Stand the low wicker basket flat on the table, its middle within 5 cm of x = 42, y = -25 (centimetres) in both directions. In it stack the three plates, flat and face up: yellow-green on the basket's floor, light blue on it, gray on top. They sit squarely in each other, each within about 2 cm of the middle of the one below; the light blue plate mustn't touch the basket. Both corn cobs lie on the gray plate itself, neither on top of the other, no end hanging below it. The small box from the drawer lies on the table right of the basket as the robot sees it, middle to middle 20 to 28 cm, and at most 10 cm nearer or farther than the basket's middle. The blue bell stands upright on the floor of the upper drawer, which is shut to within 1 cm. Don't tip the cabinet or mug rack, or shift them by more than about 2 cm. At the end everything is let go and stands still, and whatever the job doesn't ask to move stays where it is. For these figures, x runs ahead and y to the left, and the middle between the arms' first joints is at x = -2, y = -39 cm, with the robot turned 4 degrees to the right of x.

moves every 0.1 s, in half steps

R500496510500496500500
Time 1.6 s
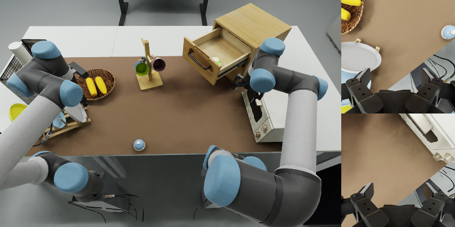C559 R587681384499600502575502434085 L394681376500600500578500437085

R502484536500486500500
R501470576500470500500
R498456626498452498500
R492450676498434498500
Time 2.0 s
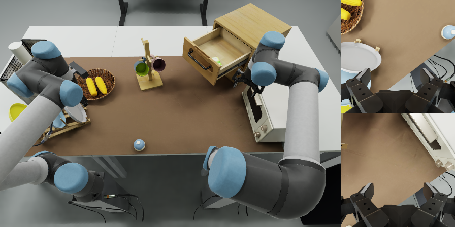C559 R588677392499600502581502442085 L394681376500600500578500437085

R479454724498420498500
R463468760498408498500
R463482710498426498500
R447500721498422498500
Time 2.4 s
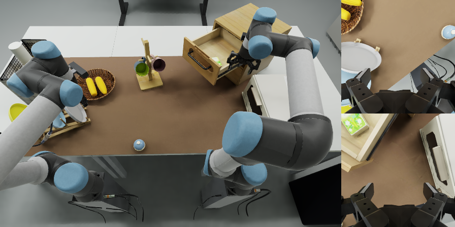C559 R585672419499600501596501472085 L394681376500600500578500437085

R433522723498422498500
R417540733498418500500
R407554725498420500500
R407560697498428500500
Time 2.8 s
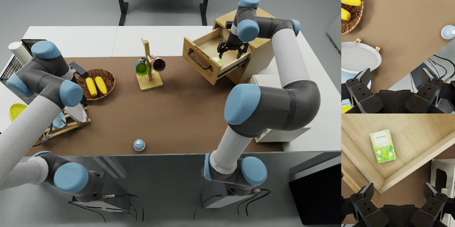C559 R577675446500600501600500504085 L394681376500600500578500437085

R422554649498446500500
R445540597498464500500
R465528556498478500500
R482516528498488500500
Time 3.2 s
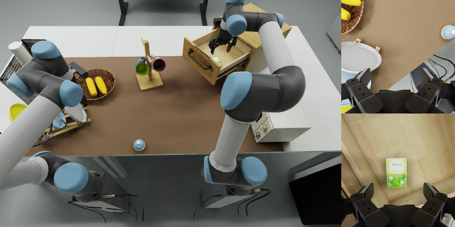C559 R569680460500600500598500521085 L394681376500600500578500437085

R490510512498494500500
R494508506
R496506502
R498506500
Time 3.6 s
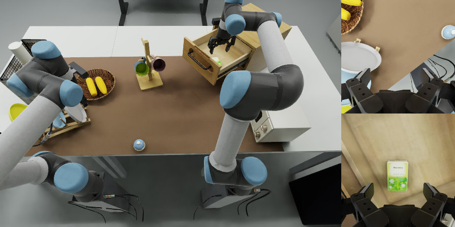C559 R569681461500600500597500523085 L394681376500600500578500437085

hold
hold
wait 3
R498520506
R494558520
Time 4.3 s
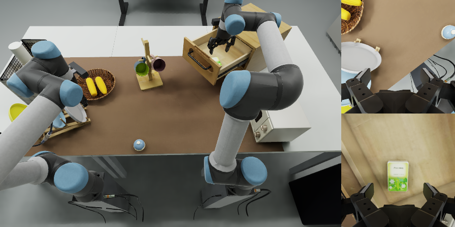C559 R568681462500600500597500523085 L394681376500600500578500437085

R490576526500502500500
R492570524
R494550516
R496530510
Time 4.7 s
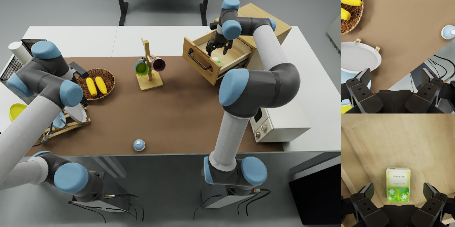C559 R567689464500600500597500523085 L394681376500600500578500437085

R498516504
R498510502
R498506500
R498504500
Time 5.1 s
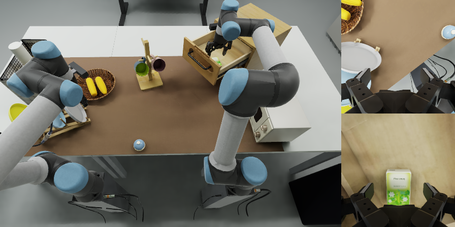C559 R567690465500600500597500523085 L394681376500600500578500437085

hold
hold
hold
hold
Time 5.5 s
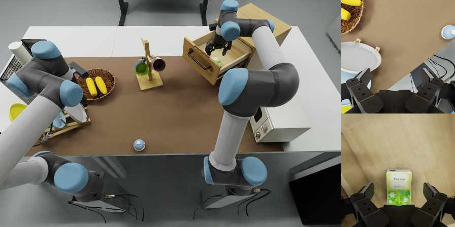C559 R567691465500600499597501522085 L394681376500600500578500437085

R502512500500500500480
R502524500500500500480
R502534500500500500480
R502542500
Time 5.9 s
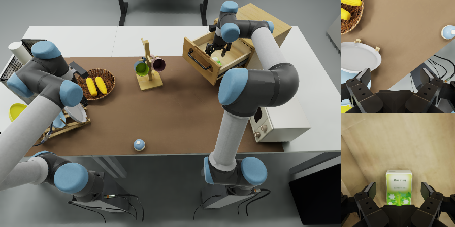C559 R567693465500600499597501522071 L394681376500600500578500437085

R502546500500500500488
R502548500
R502544500
R502528500500500500460
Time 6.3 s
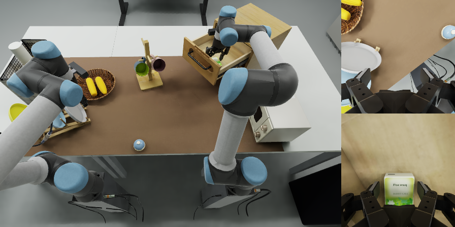C559 R567698465500600499597501522065 L394681376500600500578500437085

R502512500500500500460
R502504500500500500460
hold
R502498500500500500460
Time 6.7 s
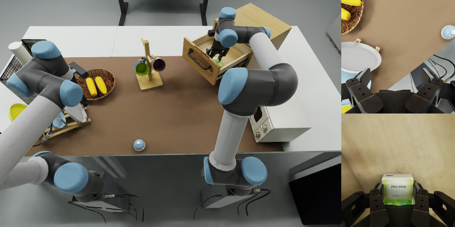C559 R567699465500600500597500522043 L394681376500600500578500437085

R502496500500500500460
R502486500500500500460
R502474500500500500460
R502462502500500500460
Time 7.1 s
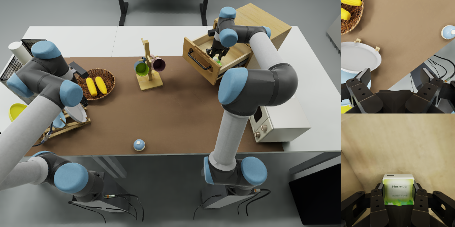C559 R567699464500600499597500522042 L394681376500600500578500437085

R504452504
R504444504
R504440506
R504442506
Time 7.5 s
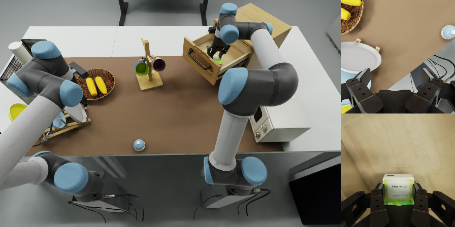C559 R567694465500600499597501522042 L394681376500600500578500437085

R504440506
R504440506
R504438504
R504436504
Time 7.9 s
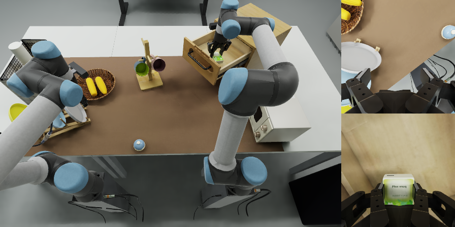C559 R567689465500600498597501522042 L394681376500600500578500437085

R504436504
R504436504
R504438504
R504438504
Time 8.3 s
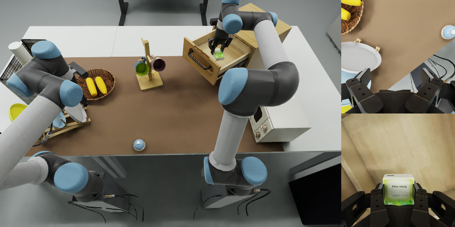C559 R567683466500600498597501522042 L394681376500600500578500437085

R504438506
R504438506
R504438506
R504440506
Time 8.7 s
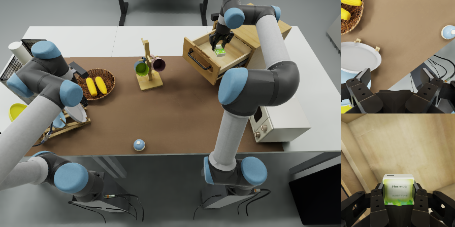C559 R567676466500600499597501522042 L394681376500600500578500437085

R504442506
R504448504
R504460504
R504472502
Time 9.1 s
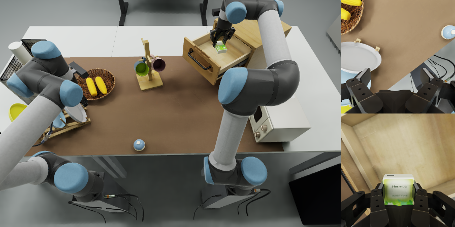C559 R567671466500600499597501522042 L394681376500600500578500437085

R504482502
R504488502
R504492502
R504492502
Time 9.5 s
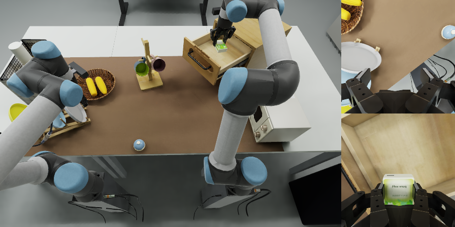C559 R567670466500600499597501522042 L394681376500600500578500437085

R504494502
R504496502
hold
hold
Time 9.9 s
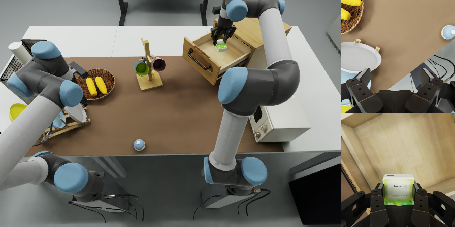C559 R568669467500600500597500522042 L394681376500600500578500437085

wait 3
R454500473
R363500410
R280504341
R300502351
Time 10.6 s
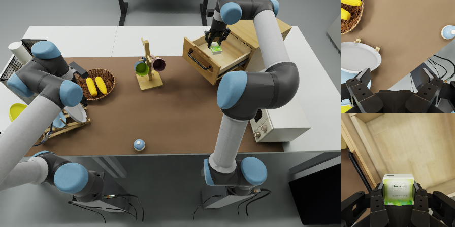C559 R555669459500600499597500523042 L394681376500600500578500437085

R312504346
R373502390
R421502425
R455500455
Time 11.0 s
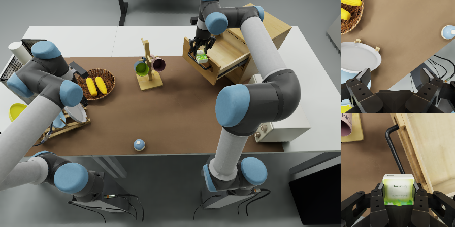C559 R538670445500600499597500523042 L394681376500600500578500437085

R476498476
R488498486
R492498490
R496498494
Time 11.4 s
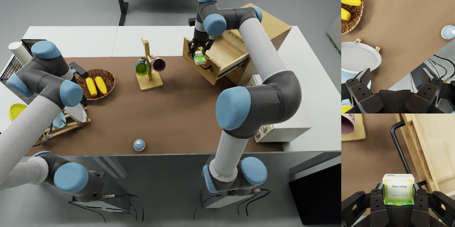C559 R536670443500600499597500523042 L394681376500600500578500437085

R498498496
hold
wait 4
R494512502
R478546500
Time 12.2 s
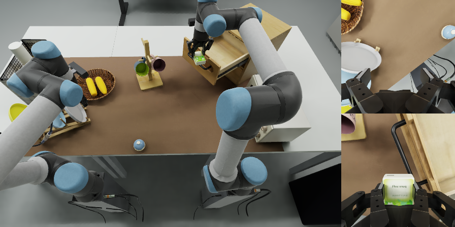C559 R536670442500600500597500522042 L394681376500600500578500437085

R452598491
R422658477
R399714455
R415682457
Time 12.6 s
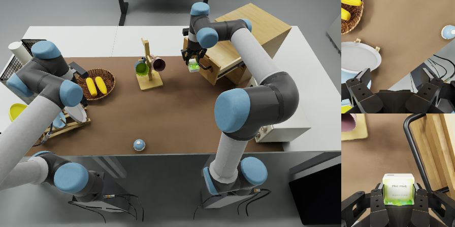C559 R528685440500600500597500522042 L394681376500600500578500437085

R405710433
R403730405
R423686417
R421704391
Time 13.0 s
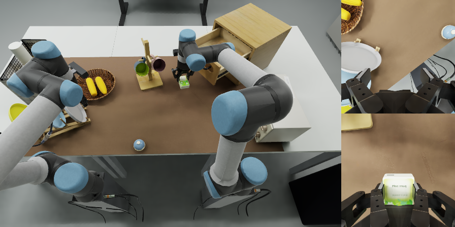C559 R517709432500600500597500522042 L394681376500600500578500437085

R428704371
R445660393
R452658381
R463636388
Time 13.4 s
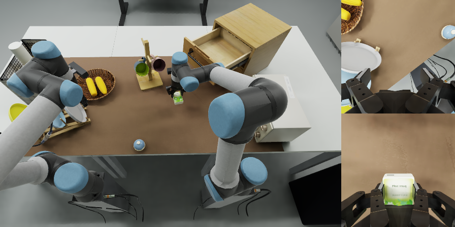C559 R509730418500600500597500522042 L394681376500600500578500437085

R471612404
R481580430
R489550454
R494530474
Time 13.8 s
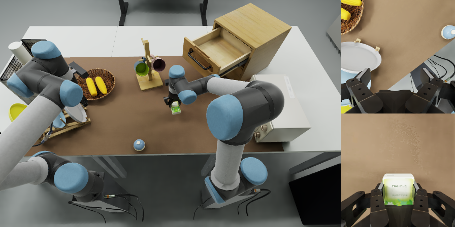C559 R507740409500600500597500522042 L394681376500600500578500437085

R498518486
R498512492
R500508496
R500506496
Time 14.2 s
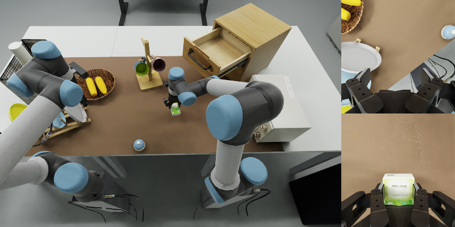C559 R507742408500600500597500522042 L394681376500600500578500437085

R500504498
hold
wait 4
R500510502
R500522502
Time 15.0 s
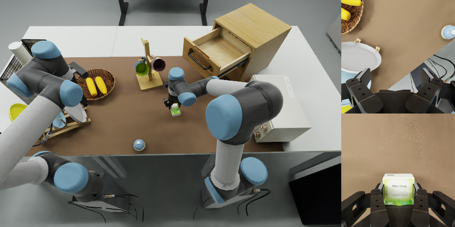C559 R507742408500600500597500522042 L394681376500600500578500437085

R500534502
R500542500
R500548500
R500548500
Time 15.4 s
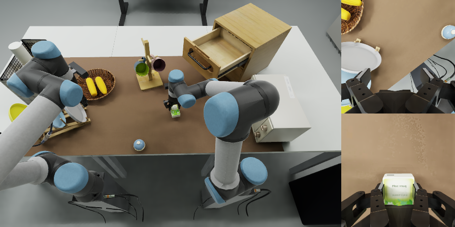C559 R506747408500600500597500522042 L394681376500600500578500437085

R500540500
R500528500500500500523
R500518500500500500523
R500510500500500500523
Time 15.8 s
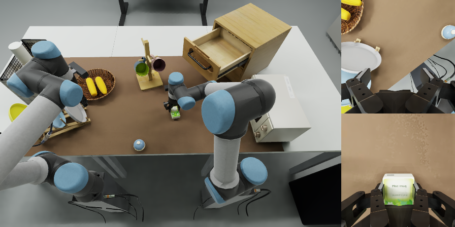C559 R506751408500600500597500522042 L394681376500600500578500437085

R500506500500500500523
R500502498500500500523
R502500498500500500509
hold
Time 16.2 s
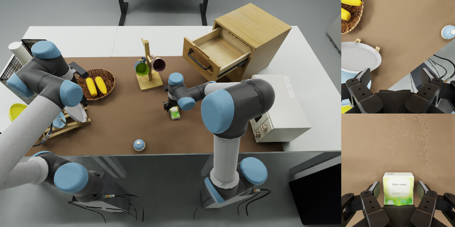C559 R506751408500600500597500522065 L394681376500600500578500437085

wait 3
R500496502
R500496502
hold
R500486502
R500474502
R500464502
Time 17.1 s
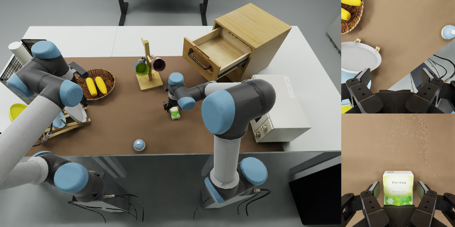C559 R507750407500600499597500522065 L394681376500600500578500437085

R498456504
R498462504
R498460504502500500520
R498458504502500500520
